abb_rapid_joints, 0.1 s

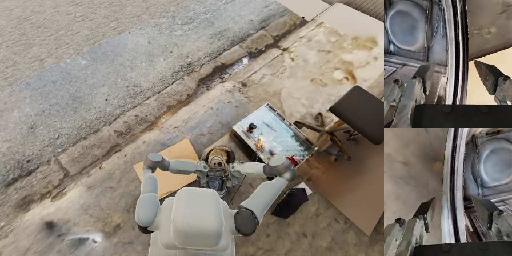R joints -156 -45 59 98 -29 12 -25, 272 -273 98, -11 9 -99, 19 98 7, 56. L joints 5 -76 78 -88 28 5 63, 275 -66 104, -6 -8 -99, -16 98 -7, 60. Camera 47 15 1568, 44 2 -90, 5 -100 0
T_ROB_R: MoveAbsJ [-155.7,-45.3,58.9,98.1,-29.3,11.9,-24.7], vmax, fine, tool0;
T_ROB_R: g_MoveTo 56.2;
T_ROB_L: MoveAbsJ [5.5,-76.0,77.7,-88.3,28.4,4.7,62.5], vmax, fine, tool0;
T_ROB_L: g_MoveTo 60.3;

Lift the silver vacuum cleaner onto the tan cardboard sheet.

T_ROB_R: MoveAbsJ [-156.2,-46.6,58.0,97.3,-28.5,11.2,-23.4], vmax, fine, tool0;
T_ROB_R: g_MoveTo 55.4;
T_ROB_L: MoveAbsJ [6.1,-76.4,78.0,-87.3,28.7,4.4,61.9], vmax, fine, tool0;
T_ROB_L: g_MoveTo 59.9;
